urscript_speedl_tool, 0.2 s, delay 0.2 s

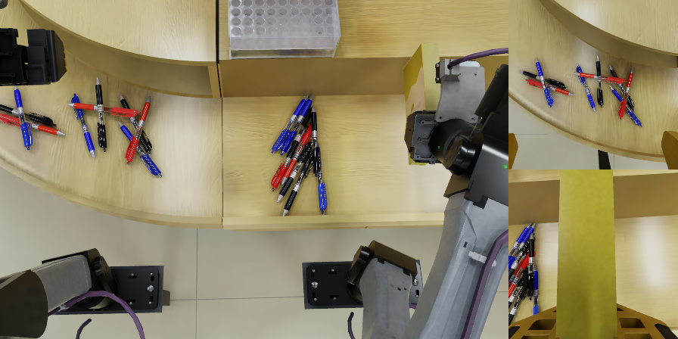R 261 607 258, 2 81 58, 100 0 -3, 19. L -304 517 310, -2 88 47, 100 1 3, 93. Camera 837, 1 95 30, 100 -1 0

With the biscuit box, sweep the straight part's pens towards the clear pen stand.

speedl(in_tool([0.000, -0.002, 0.008, 0.01, -0.03, 0.02]), a=5) # right
rq_move(255) # right
speedl(in_tool([0.000, 0.000, 0.000, 0.00, 0.00, 0.00]), a=5) # left
rq_move(0) # left
